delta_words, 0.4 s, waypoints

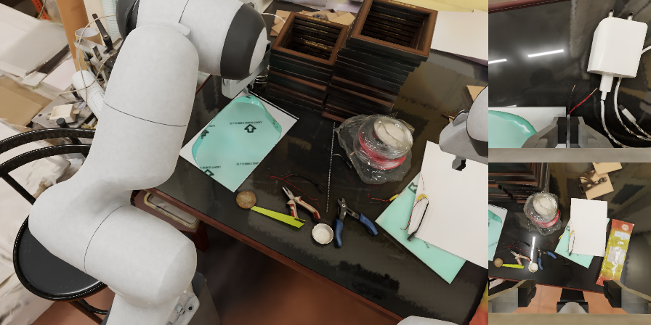R 414 515 304, -1 100 2, 93 2 -37, 78. L 12 814 790, 6 100 -5, 61 0 79, 3. Camera 833, 0 85 53, 100 0 0

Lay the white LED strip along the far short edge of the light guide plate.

L up 1 near 1 tipaway 0 close 3
